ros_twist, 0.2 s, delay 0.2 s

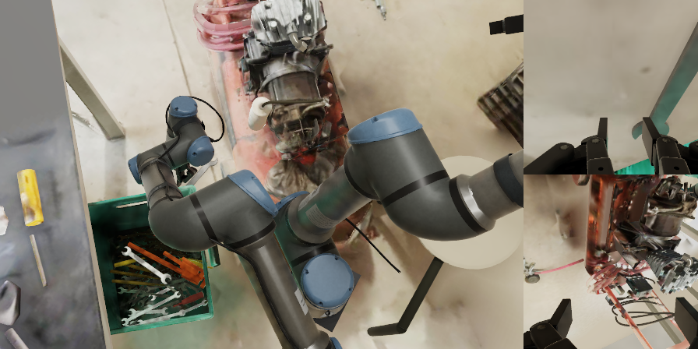R -50 -652 826, 61 1 -80, 55 72 42, 88. L 528 -245 32, -4 48 -87, -100 0 5, 32. Camera 80 4 1716, 13 -23 -97, -88 -48 0

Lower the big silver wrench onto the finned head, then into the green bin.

right_twist: {linear: {x: 0.000, y: 0.000, z: 0.000}, angular: {x: 0.00, y: 0.00, z: 0.00}}
right_gripper: {position: 0.088}
left_twist: {linear: {x: -0.094, y: -0.076, z: -0.010}, angular: {x: -0.26, y: 0.12, z: -0.02}}
left_gripper: {position: 0.032}
